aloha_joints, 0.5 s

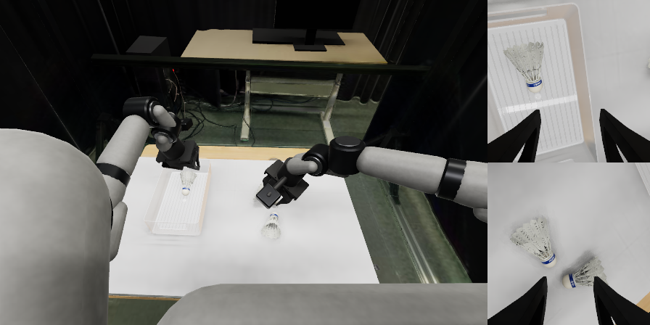R joints -40 42 -62 -105 -32 -1 -60, 457 -23 159, 5 31 -95, 64 72 27, 40. L joints -21 25 -7 -92 41 85 -1, 560 219 170, 24 -23 -94, -19 -96 19, 52. Torso joints 640. Base. Camera 65 59 693, 70 0 -71, 0 -100 0
[-0.368, 0.432, -0.119, -1.601, 0.723, 1.484, -0.020, 0.57, -0.691, 0.729, -1.080, -1.827, -0.562, -0.023, -1.040, 0.44, 0.640, 0.000, 0.000, 0.000]

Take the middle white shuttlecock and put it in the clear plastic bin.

[-0.368, 0.432, -0.119, -1.601, 0.723, 1.484, -0.020, 0.58, -0.738, 0.584, -1.197, -1.640, -0.826, -0.275, -1.173, 0.80, 0.640, 0.000, 0.000, -0.001]
